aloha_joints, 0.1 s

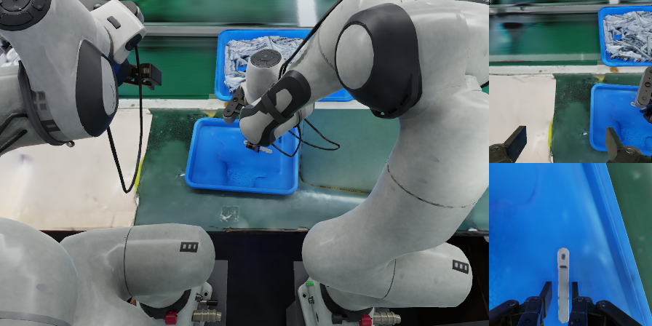R joints -10 21 29 -142 -25 157 -26, 423 -11 19, -2 2 -100, 92 -40 -2, 26. L joints 5 -64 6 -163 3 125 8, 344 258 385, 46 1 -89, 0 -100 -1, 88. Camera -119 16 923, 47 1 -88, 1 -100 -1
[0.083, -1.119, 0.103, -2.845, 0.046, 2.188, 0.134, 1.00, -0.179, 0.372, 0.507, -2.471, -0.430, 2.745, -0.458, 0.30]

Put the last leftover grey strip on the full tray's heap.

[0.083, -1.119, 0.103, -2.845, 0.046, 2.188, 0.134, 1.00, -0.127, 0.386, 0.457, -2.467, -0.486, 2.766, -0.392, 0.30]
